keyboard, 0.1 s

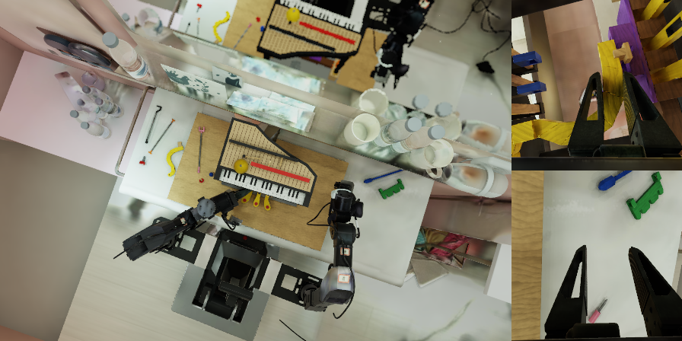R 354 1154 -38, 52 78 34, 85 -50 -16, 34. L -17 1130 2, 90 14 42, -20 98 8, 16. Camera 1296, 0 100 6, 100 0 0

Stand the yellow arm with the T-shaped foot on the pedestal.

R> d4 f4 w4 i2 e4 j1 L> x16
